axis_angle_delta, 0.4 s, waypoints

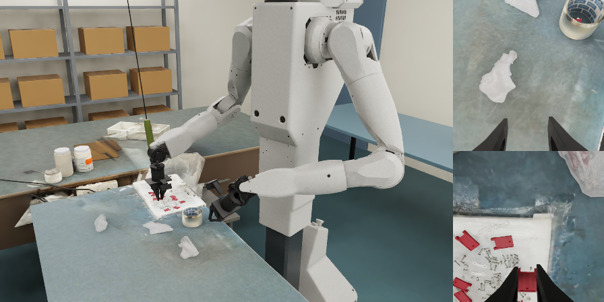R 320 -450 83, -1 1 -100, 96 -27 -1, 16. L 360 -59 160, 6 -66 -75, -100 -9 -1, 34. Base. Head -55 55. Camera 1243 872 882, -67 -66 -34, -70 71 0

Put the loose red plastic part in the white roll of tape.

right position: -4.6 13.2 -0.3; rotation: 0.73 -0.13 0.67 10.7; gripper: 0.0
left position: 0.0 0.0 0.0; rotation: 0.88 0.42 -0.23 0.1; gripper: 3.4
base: 0.0 0.0 0.0
